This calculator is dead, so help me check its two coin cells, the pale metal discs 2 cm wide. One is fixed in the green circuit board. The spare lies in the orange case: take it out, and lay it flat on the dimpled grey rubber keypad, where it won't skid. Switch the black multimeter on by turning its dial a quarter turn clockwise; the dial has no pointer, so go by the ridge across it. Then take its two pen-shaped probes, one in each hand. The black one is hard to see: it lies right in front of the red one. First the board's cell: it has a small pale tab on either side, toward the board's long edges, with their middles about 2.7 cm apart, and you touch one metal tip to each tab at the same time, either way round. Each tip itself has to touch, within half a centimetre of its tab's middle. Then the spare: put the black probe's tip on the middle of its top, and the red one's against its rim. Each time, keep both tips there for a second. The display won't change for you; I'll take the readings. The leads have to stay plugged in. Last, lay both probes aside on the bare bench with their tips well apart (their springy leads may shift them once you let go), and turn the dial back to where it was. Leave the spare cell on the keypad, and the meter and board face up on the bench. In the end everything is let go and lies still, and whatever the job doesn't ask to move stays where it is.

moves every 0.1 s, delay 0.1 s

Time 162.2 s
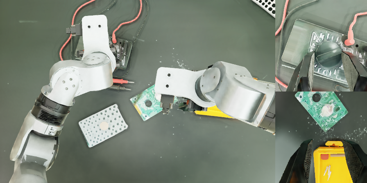C580 R518662274477597506514498599040e562603250 L477674308497584554600500507035e450639249

L501502499499523500490
L502503499499524500490
L502503498499524500490
L503503498498523500490
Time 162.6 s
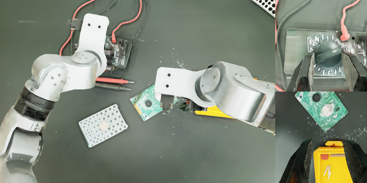C580 R518662274477597506514498599040e562603250 L478674308512584552598499479035e445634251

L503503498498523500490
L503503497498523500490
L502503497499523500490
L502503497499515500490
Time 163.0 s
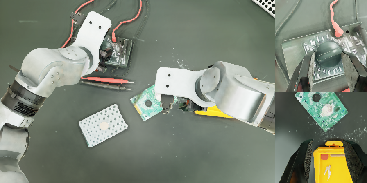C580 R518662274477597506514498599040e562603250 L479674308525584547588499453035e441629252

L501503498499508500490
L501502498
L500502498
L500502498
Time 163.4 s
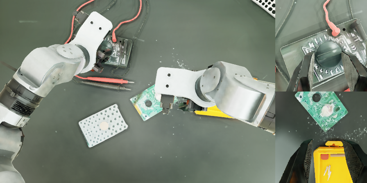C580 R518662274477597506514498599040e562603250 L479674307530584545583500444035e439626253

L500502498
L500502498
L500502498
L501502497498507500490
L501502496498515500490
L501502495498521500490
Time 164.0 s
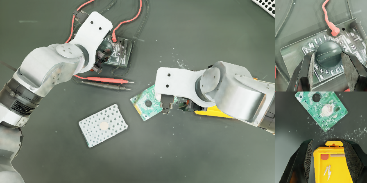C580 R518662274477597506514498599040e562603250 L479674307532584543580500440035e439625253

L501502495498522500490
L502502496499522500490
L502502496499522499490
L501502496499523499490
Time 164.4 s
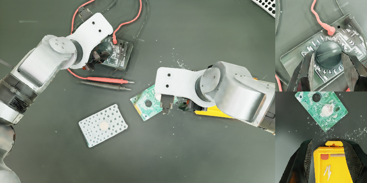C580 R518662274477597506514498599040e562603250 L480674306542585533562500422035e438621254

L501502496498523500490
L501502496498522500490
L501502496499522500490
L501501497499515500490
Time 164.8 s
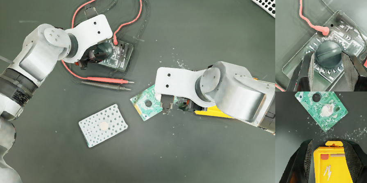C580 R518662274477597506514498599040e562603250 L480674305550584521539500408035e440620255

L500501497499507500490
L500501498
hold
hold
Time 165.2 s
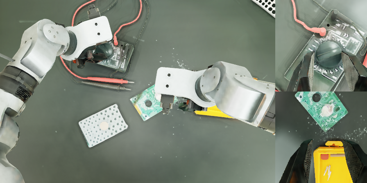C580 R518662274477597506514498599040e562603250 L480674304551584516530500405035e441620256

hold
L500502499499507500490
L500502499499514500490
L498502500499511501490
L498502500500505501490
L499501500500501501514
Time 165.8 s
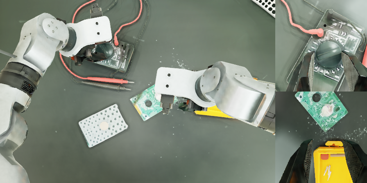C580 R518662274477597506514498599040e562603250 L480674304553584509519499402035e444620257

L499499500500500501506
L499497501
L498494502
L498490502501499500506
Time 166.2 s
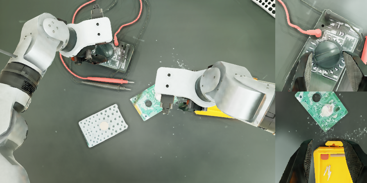C580 R518662274477597506514498599040e562603250 L480674303553584508517498402041e444620257

L498485503501499500506
L500479499502502497500
L502475494503505494500
L506480483504509489466
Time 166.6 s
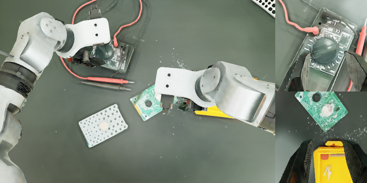C580 R518662274477597506514498599040e562603250 L479672301552585505516496401046e441619256

L510486477504512486466
L510490483504510488479
L510490488504509488500
L508491489504508488500
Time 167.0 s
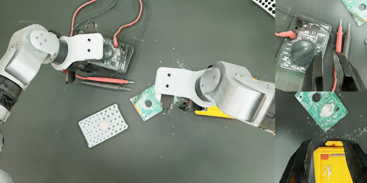C580 R518662274477597506514498599040e562603250 L480670292561579498503495400013e435619252

L505492489504508488500
L505490494504506491500
L505494500504503493500
L503497503503500496500
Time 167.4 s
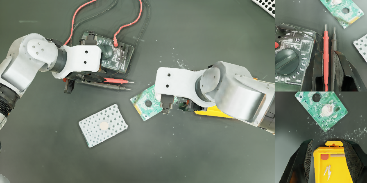C580 R518662274477597506514498599040e562603250 L481670286568573491493495400013e433622250

L503500505503499496500
L503500505503499497500
L502501505503499497500
L501502505503498498500
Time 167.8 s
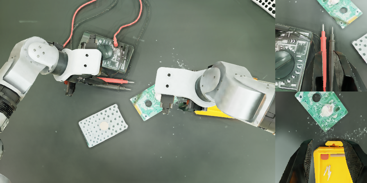C580 R518662274477597506514498599040e562603250 L481672285569572490491495401013e433623250

L501500505503498498500
L500497506503499499500
L500495506503499499500
L500495506503499499500
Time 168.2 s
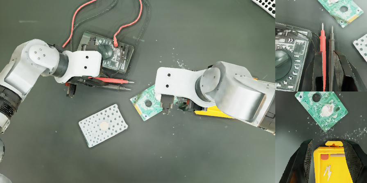C580 R518662274477597506514498599040e562603250 L482674285570571491492495400013e434624250

L501494507503499498500
L501495506503499499500
L500495506503499499500
L501495504
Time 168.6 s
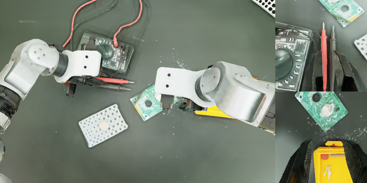C580 R518662274477597506514498599040e562603250 L481673285570571491492496400013e434624250

L500496503
L500498502
hold
hold
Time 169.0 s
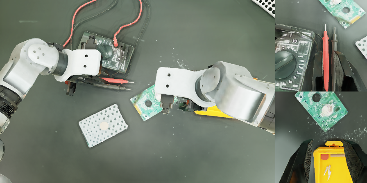C580 R518662274477597506514498599040e562603250 L482673286570571492492497400013e434624250

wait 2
L501506501
L501511502500501500500
L502514502
L501514499
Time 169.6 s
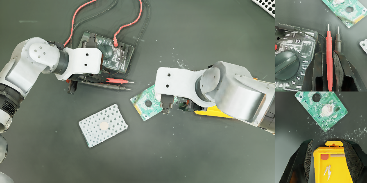C580 R518662274477597506514498599040e562603250 L482674288571570494492499400013e435625251

L499513497
L499511496
L500510494
L500510493
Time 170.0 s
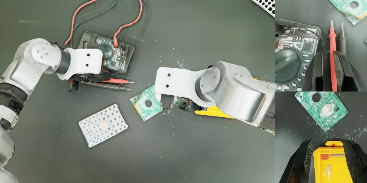C580 R518662274477597506514498599040e562603250 L482677288571570494492500400013e437626251

L500510493
L501510493
L501509494
L500508495
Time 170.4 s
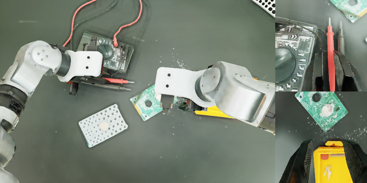C580 R518662274477597506514498599040e562603250 L482678287571570494492500400013e437627251

L500508495
L500508495
L500507495
L500507494
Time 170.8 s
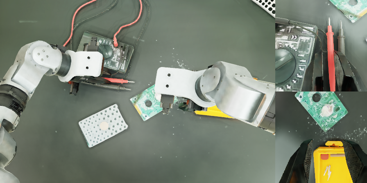C580 R518662274477597506514498599040e562603250 L482678287571570494491500400013e437627251

L500506495
L501502497
L500502498
L500502498
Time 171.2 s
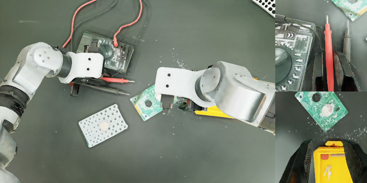C580 R518662274477597506514498599040e562603250 L482679287571570493491499400013e437628251

L500502498
L500502498499500500487
L500502498499501500487
L500502498499501500493
L500502498499500500493
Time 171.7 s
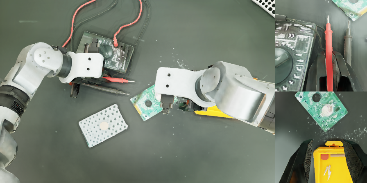C580 R518662274477597506514498599040e562603250 L482679287571570494491500400007e437628251

L500502498498500500493
L500502498
L499502498
L500502498
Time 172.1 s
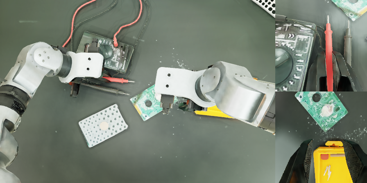C580 R518662274477597506514498599040e562603250 L482679287571570493491500400007e438628251

L500502498
L500502498
L500502498
L500502497
L500502498
L500487498
L500473499
R485501502499501499500 L497467499500500501493
